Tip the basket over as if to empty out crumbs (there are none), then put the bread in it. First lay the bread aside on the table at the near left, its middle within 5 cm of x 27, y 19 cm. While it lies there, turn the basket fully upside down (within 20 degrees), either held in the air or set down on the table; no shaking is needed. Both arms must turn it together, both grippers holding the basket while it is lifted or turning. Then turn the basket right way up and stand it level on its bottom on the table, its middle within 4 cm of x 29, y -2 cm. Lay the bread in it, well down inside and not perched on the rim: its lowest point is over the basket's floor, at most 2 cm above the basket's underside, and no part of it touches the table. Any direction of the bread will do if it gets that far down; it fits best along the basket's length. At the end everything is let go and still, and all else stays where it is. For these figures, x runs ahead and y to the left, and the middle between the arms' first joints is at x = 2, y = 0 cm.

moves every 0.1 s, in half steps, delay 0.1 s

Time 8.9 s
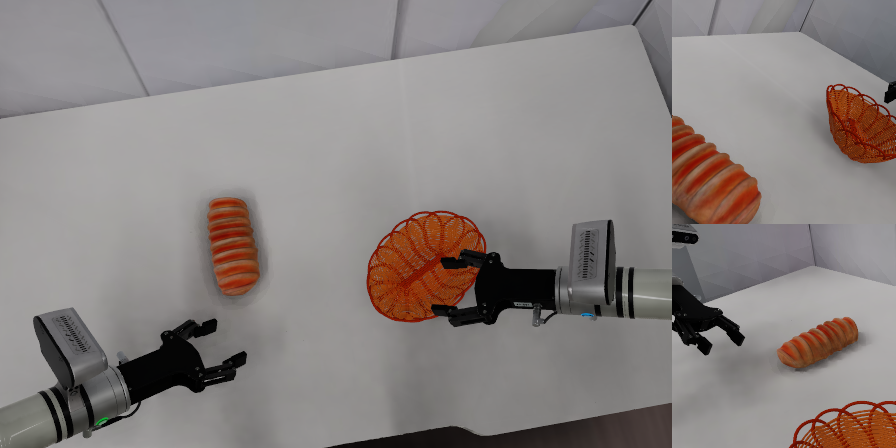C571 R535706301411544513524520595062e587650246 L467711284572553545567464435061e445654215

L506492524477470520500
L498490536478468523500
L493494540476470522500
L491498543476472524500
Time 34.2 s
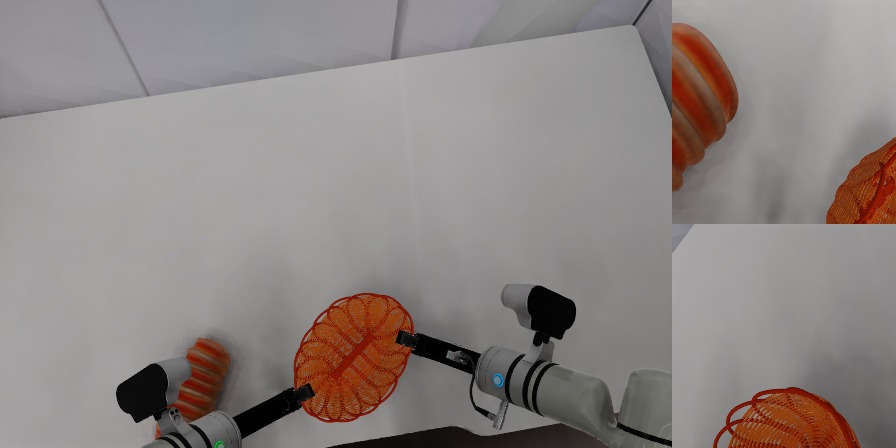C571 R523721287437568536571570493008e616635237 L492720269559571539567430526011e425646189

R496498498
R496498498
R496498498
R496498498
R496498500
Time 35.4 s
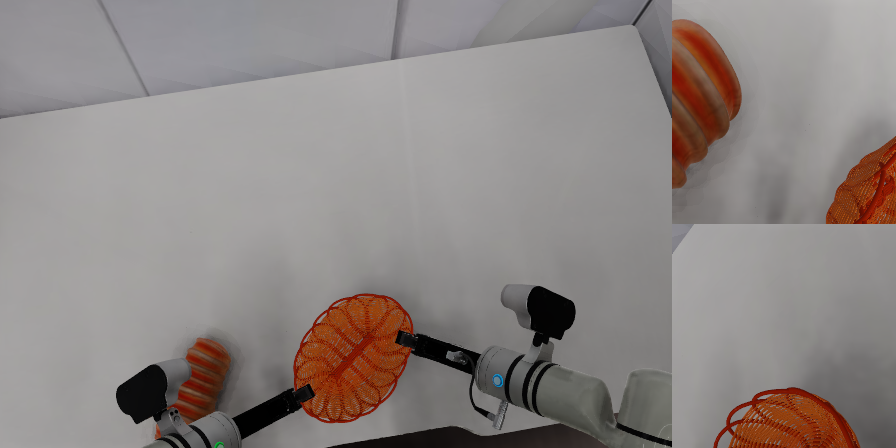C571 R523721287437568536571570494008e616635237 L492720268559571539566430527011e425646188

R498500500500500502528 L500500502500500500540
R500500502500500500520 L500502498500502500540
L500502496500502500521
L498502498500500500509
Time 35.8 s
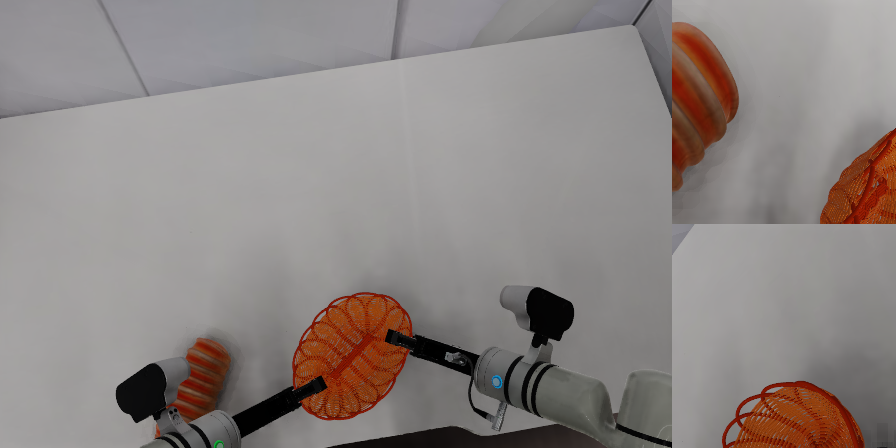C571 R523721286436568536571570494035e616635237 L492720269560570539566430527055e425646189

hold
hold
L500502496
hold
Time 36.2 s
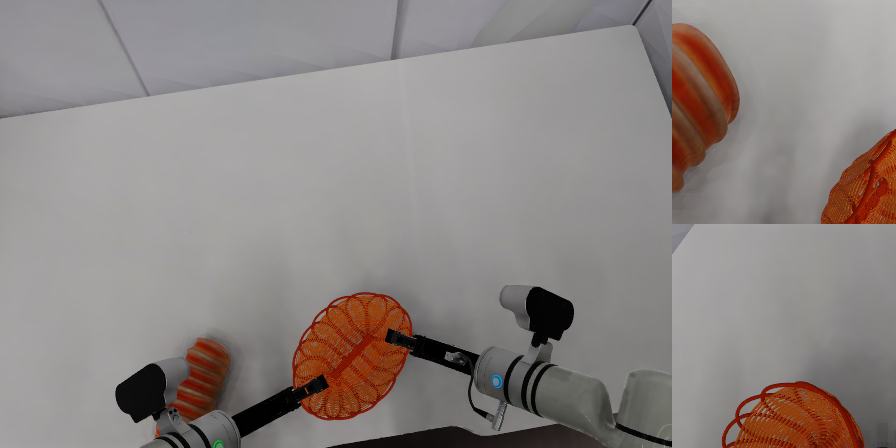C571 R522721286436568536571570494035e616635237 L492720269560570539566430527060e425646188

R512488495 L488490493
R525476490 L479476489
R555456486 L447456480500502504500
R579442485 L424444475498504506500
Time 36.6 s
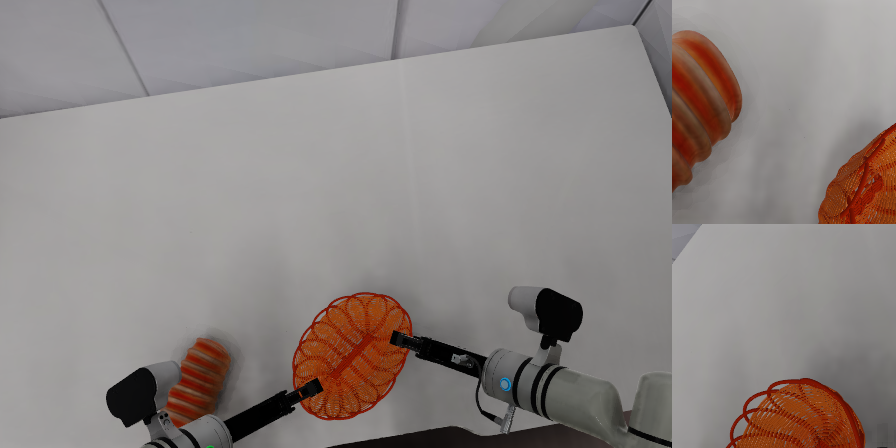C571 R525716285435567536570571494035e619631237 L489716267560570539566429526060e422643187

R582448496 L415454480495518520500
R576460503 L425470485492532530500
R563468512 L432476503496538536500e449464577
R559474516 L433482509496536536500e460468583
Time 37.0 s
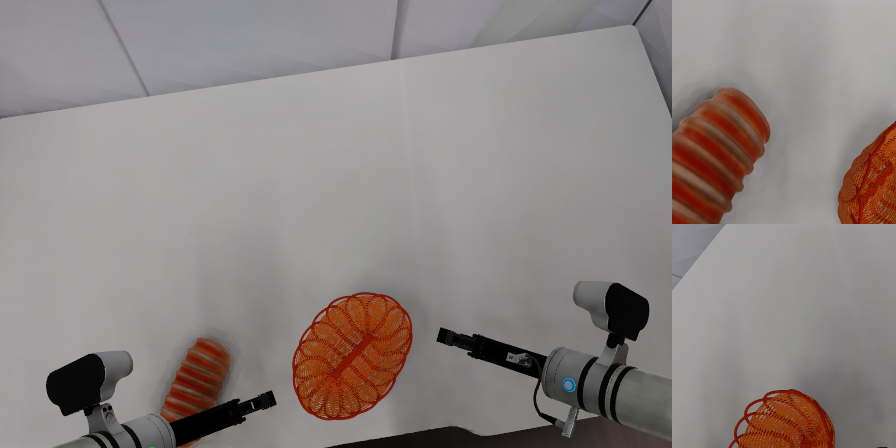C571 R539706284435567536570571494035e628616236 L474708263554580527578441519060e410634192

R552478524 L439492514496538536500
R550482526 L439498518496538536500
R540486527 L449500516496538536500
R536490527 L457504517494536536500
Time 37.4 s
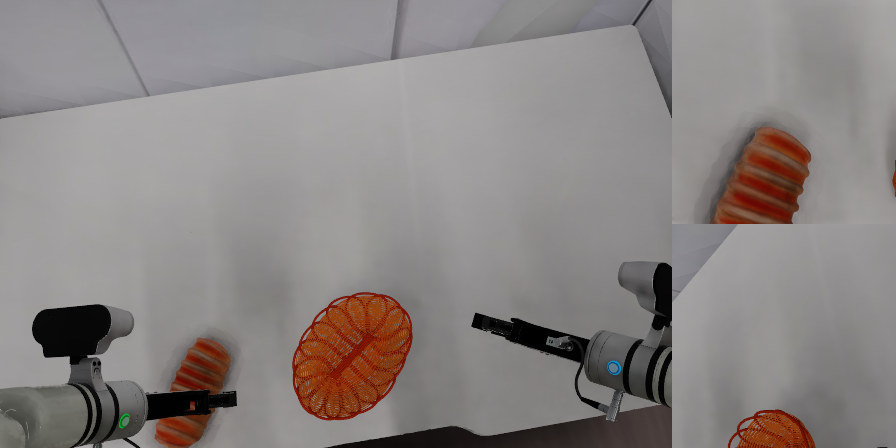C571 R549702289436568536570571494035e631606239 L462707265538592512592462498060e404628209

R526494524 L460508521496536536500
R523496522 L466510522498536534500
R513498513 L483508515498530528500
R510500507 L491506513498524524500
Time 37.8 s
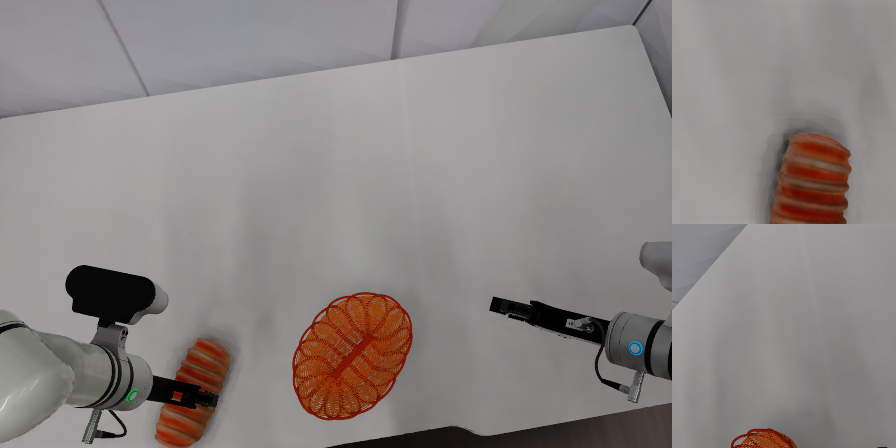C571 R553701293436568536571570494035e630601243 L455709267517599500596483477060e406624226

R504500502 L495504510499516516500
L497502508499510510500
L498502506500506506500
L500500506e508510501
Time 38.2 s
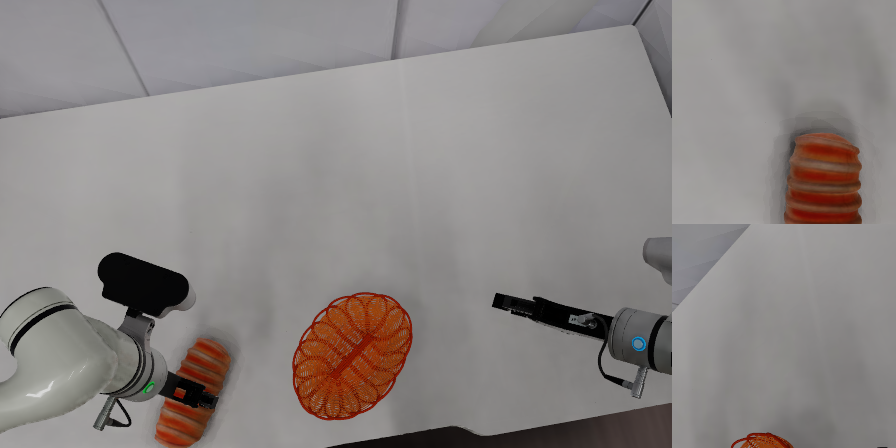C571 R554700294436568536571570494035e630601243 L454710268508600497594492467060e410623233

R504502498 L498500504e504510496
hold
hold
L498500504
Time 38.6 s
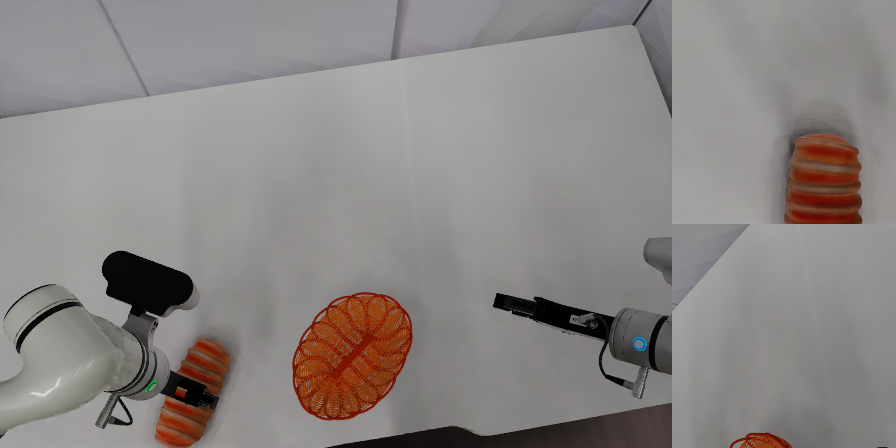C571 R554700294436568536571570494035e630600243 L454710268507600497594493466060e411624233

hold
hold
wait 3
L500520500
L500538500
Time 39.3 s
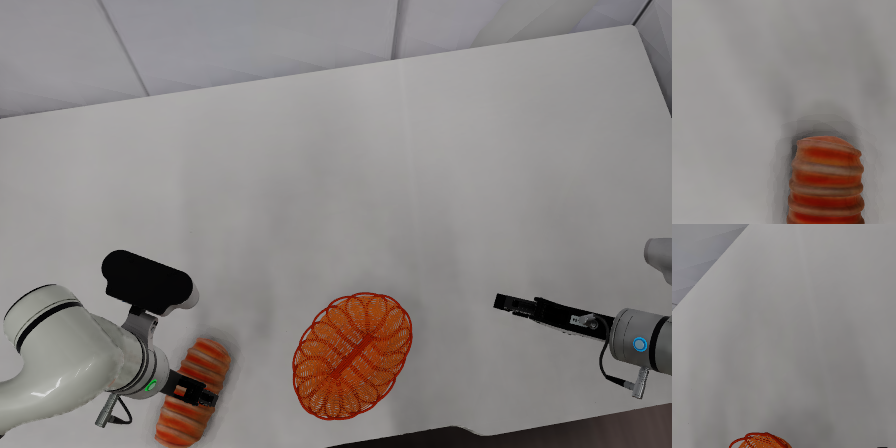C571 R554701294436568536571570494035e630600243 L454711269506600498594493466060e411625233

L502542496
L504524498
L502518500
L500520500
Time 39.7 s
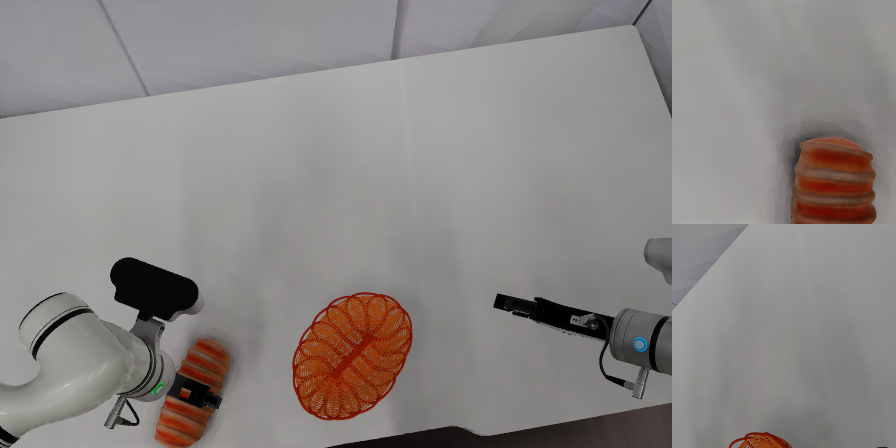C571 R554701294436568536571570494035e630600243 L454717268506600498594493466060e413627232

L500522498
L502518498
L502514500
L502512498
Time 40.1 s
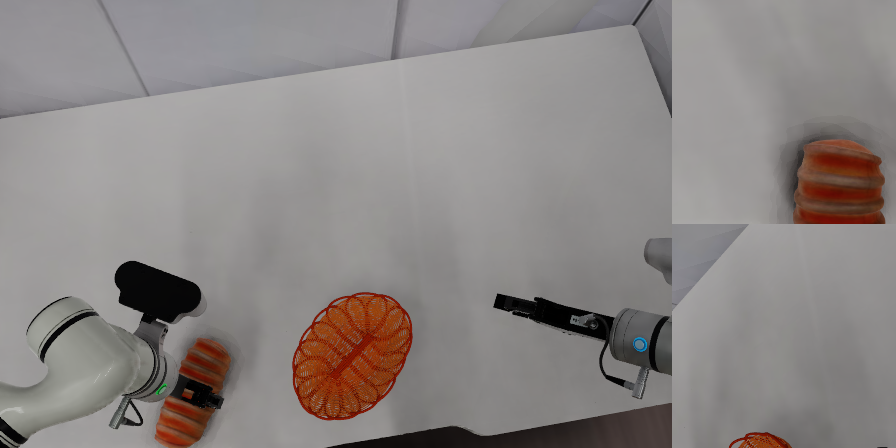C571 R554701294436568536571570494035e630600243 L454721268506600498594493466060e413629232

L500512498
L500512498
L500512500
L502508500
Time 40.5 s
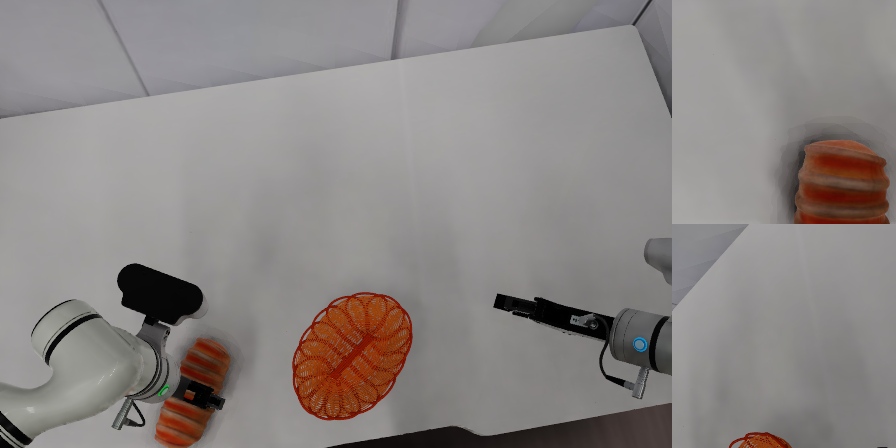C571 R554701294436568536571570494035e630600243 L454723268506600498594493466060e414630231

L502504500
hold
hold
L500502500500500500477
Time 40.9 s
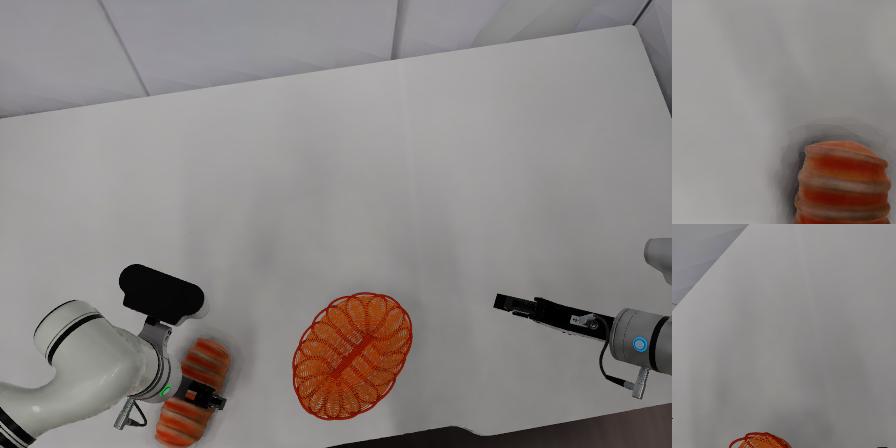C571 R554701294436568536571570494035e630600243 L454723268506600498594493466060e414630231

L500502500500500500477
L500500500500500500485
L500500500500500500487
L500500500500500500487
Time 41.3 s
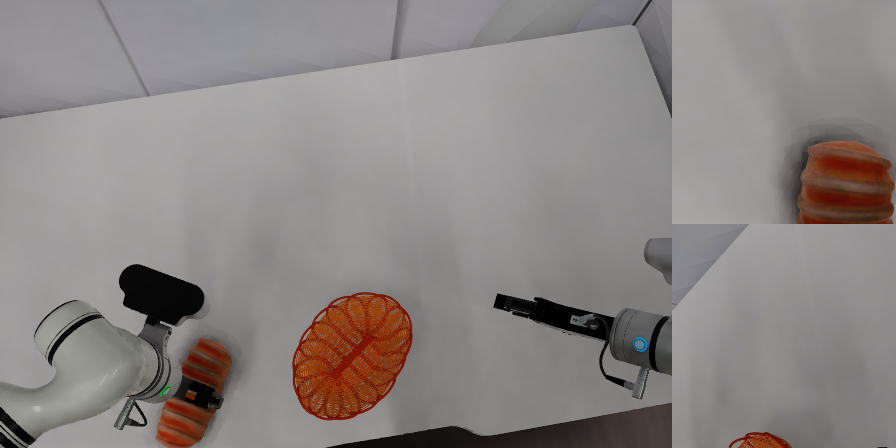C571 R554701294436568536571570494035e630600243 L454723268506600498594493466052e414630232

L500500498500500500487
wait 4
L502482500
L504466502
L533438510502506500490
L563418514502512502490
L599424521504520502490
